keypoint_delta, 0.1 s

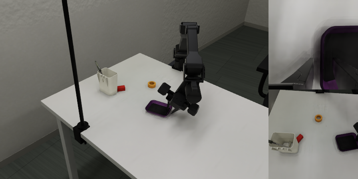R 159 742 917, -41 91 8, -82 -41 41, 22. Camera 767, 0 57 82, 100 0 0

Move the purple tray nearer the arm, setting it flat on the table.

R499504500500500502500500502
